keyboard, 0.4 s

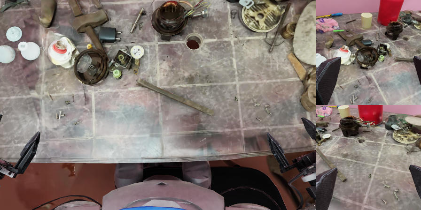R 286 514 9, -38 28 88, 92 6 38, 82. L -277 439 10, 38 27 88, 92 -5 -39, 82. Camera 701, -1 99 12, 100 1 0

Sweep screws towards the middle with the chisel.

R> a15 r1 w19 i1 q4 j2
